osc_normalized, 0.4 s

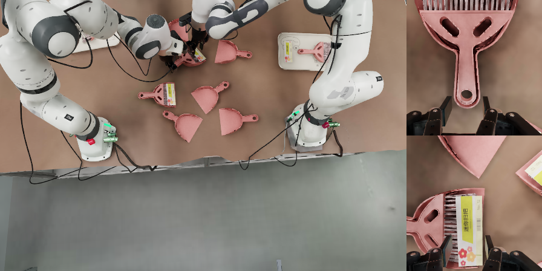R 398 0 40, -11 12 -99, 58 -80 -16, 51. L 315 149 28, 0 -1 -100, -85 -52 1, 48. Camera -315 8 1161, 22 -1 -98, -7 -100 -1

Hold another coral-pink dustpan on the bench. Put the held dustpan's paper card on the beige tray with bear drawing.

[0.000, -0.003, -0.003, 0.000, -0.001, 0.003, -0.14, -0.001, 0.000, -0.001, 0.000, 0.000, 0.000, -0.09]
